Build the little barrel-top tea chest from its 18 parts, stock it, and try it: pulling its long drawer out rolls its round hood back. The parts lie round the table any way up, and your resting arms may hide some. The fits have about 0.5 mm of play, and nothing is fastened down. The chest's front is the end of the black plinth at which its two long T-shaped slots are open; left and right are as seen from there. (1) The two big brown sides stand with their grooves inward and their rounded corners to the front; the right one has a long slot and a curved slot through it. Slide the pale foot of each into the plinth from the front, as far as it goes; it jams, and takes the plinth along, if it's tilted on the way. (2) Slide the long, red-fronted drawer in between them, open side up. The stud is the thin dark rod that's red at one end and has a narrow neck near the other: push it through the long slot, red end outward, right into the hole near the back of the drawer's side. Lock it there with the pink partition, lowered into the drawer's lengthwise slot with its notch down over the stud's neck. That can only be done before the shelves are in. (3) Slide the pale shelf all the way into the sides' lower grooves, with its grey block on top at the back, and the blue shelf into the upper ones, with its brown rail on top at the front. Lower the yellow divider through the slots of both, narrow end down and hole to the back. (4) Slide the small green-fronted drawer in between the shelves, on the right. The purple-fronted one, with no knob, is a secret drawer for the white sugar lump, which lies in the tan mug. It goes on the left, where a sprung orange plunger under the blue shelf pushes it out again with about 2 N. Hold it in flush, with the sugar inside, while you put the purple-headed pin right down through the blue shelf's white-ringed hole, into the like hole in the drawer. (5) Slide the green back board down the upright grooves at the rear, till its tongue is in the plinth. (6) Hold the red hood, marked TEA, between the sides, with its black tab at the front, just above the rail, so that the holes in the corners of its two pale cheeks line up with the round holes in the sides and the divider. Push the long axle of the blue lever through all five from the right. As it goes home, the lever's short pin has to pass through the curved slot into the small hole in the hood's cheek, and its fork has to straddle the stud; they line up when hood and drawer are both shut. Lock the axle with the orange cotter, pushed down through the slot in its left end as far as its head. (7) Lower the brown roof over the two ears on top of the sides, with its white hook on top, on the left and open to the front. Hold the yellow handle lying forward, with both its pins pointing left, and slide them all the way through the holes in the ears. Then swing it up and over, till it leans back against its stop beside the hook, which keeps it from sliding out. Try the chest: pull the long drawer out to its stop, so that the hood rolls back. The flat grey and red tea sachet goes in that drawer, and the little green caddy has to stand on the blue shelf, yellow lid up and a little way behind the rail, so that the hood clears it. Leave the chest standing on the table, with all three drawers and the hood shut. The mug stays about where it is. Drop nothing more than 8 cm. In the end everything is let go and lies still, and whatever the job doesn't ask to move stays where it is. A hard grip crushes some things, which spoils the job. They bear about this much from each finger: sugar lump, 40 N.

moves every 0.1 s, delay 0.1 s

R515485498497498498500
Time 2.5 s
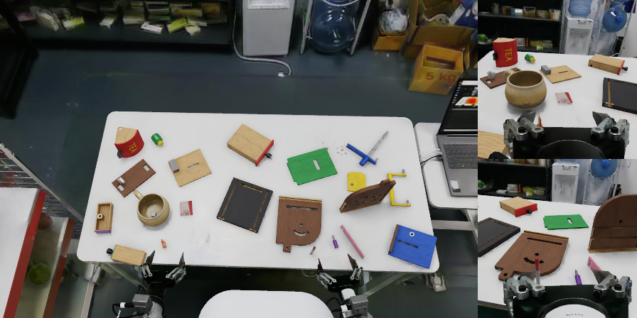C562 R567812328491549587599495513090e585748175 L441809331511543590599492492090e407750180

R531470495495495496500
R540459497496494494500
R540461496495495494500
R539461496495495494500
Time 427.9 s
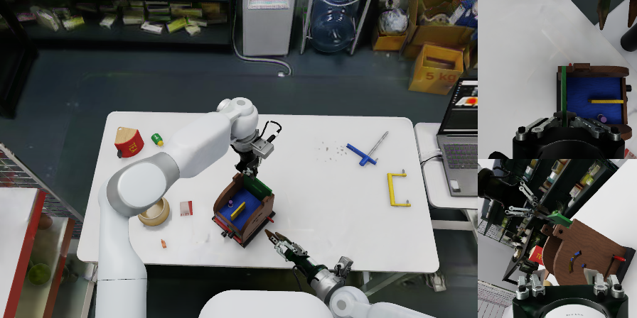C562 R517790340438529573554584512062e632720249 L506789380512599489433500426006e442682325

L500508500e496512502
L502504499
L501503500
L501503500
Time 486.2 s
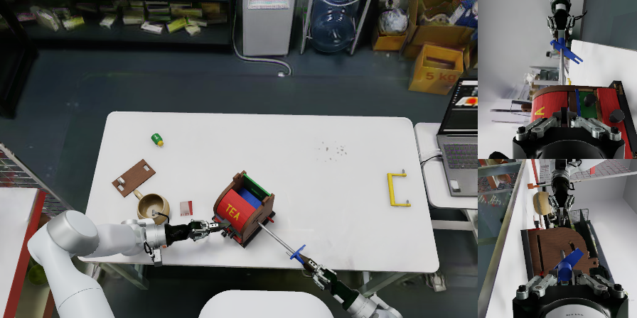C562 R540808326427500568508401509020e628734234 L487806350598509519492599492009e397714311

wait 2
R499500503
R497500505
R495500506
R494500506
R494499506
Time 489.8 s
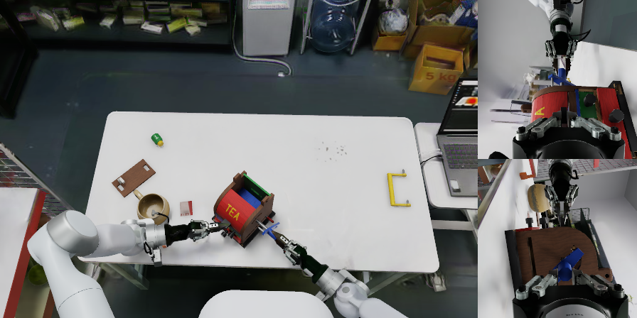C562 R519808345427500569508401509020e619749241 L487806349598509519492599492009e397714311

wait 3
R499500501
R498500501501501500490
R497500502
R496500503
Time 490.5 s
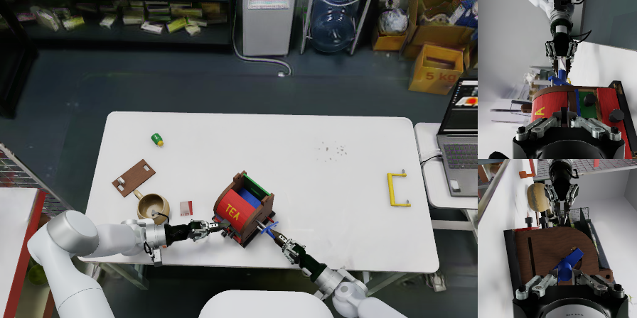C562 R518808346428500569508401508020e619750242 L487806350598509519492599492009e397714311

R495500504
R495500505
R495500505
R494500505
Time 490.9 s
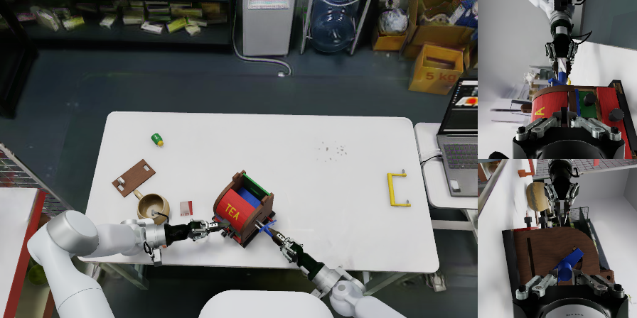C562 R517808348428499569508401508020e617751243 L487806350598509519492599492009e397714311

R493500505
R494500504
R494500504
R494500504
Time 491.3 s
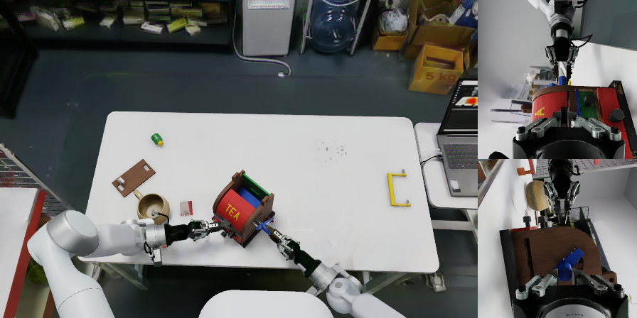C562 R514808350428500569508401508020e616752244 L487806350598509519492599492009e397714311

R494500505
R494500505
R495500504
R496500503
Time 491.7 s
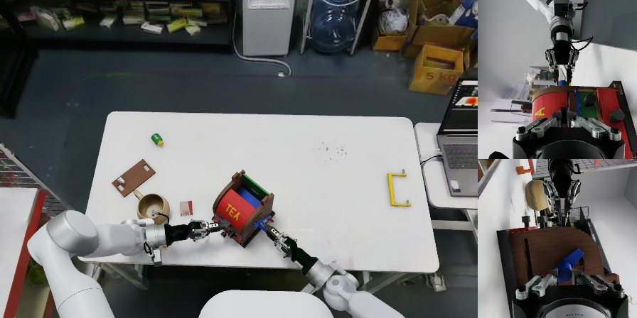C562 R512808352428500569508401508020e615754245 L487806349598509519492599492009e397714311

R495500503
R495500504
R496500503
R497500501
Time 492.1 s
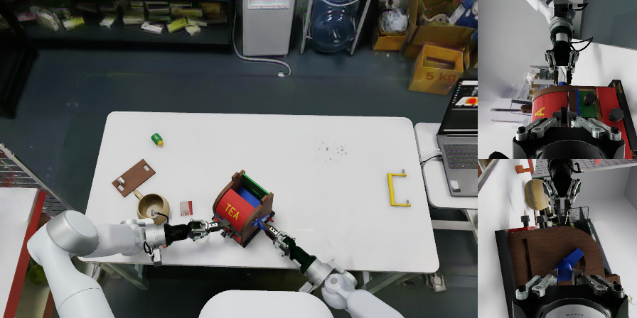C562 R511808353428499569508401508020e614754246 L486806350598509519492599492009e397714311

R498500501 L501500499
R498500501 L501500499
R498500501 L501500499
R498500501 L501500499
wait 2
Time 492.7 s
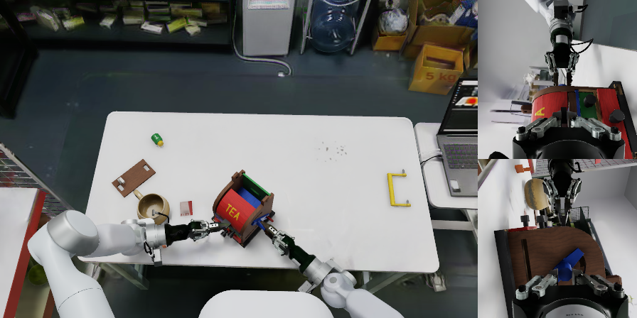C562 R511808353428500569508401508020e614755246 L487806350598509518492599492009e397714311

hold
R499500499500499500514 L499500500500499500514
R499500499500499500508 L499500500500499500508
R500500499500500499506 L499501501500500500506
R500501498 L498502502
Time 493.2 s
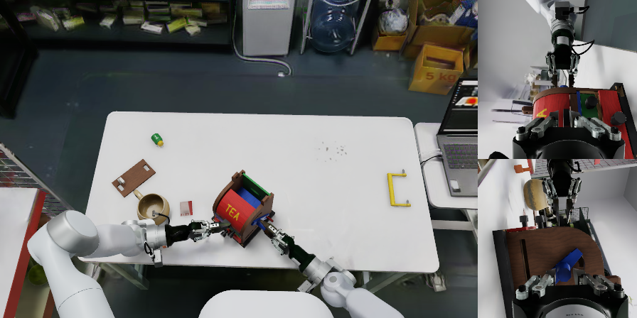C562 R510807354428499569508401507027e614755246 L487805349598508519493599491017e397714311

R500501498 L499502501
R501503499
R501502499
R501502499
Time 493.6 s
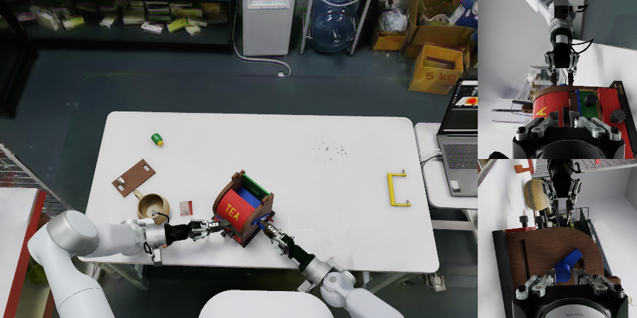C562 R511807353428500569508401507027e614754246 L487806350598509519493599492017e397714311

R502501497 L497501499
R504500496 L495500499
R506499495 L492500498
R506499495 L490500498
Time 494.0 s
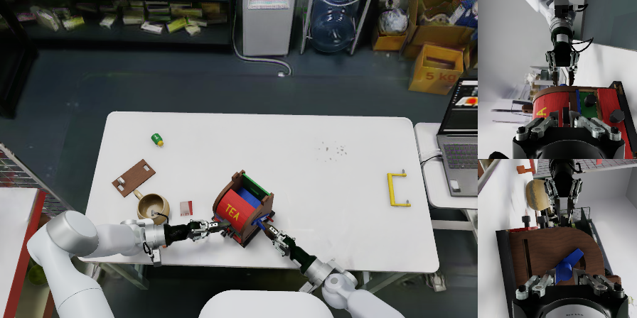C562 R512808352428500569507401508027e615753245 L486806349598508518493599492017e396714310

R509499492 L486499498
R511499490 L483499498
R510500490 L483499499
R505499495 L490499499
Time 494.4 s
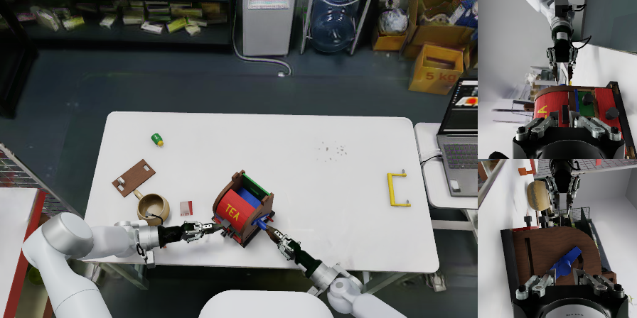C562 R516808349428500569507401508027e617751243 L481805348598508518493599491017e395714309

R504499496 L492499500
R505499495 L492499499
R506500494 L491499499
R505499495 L491499499
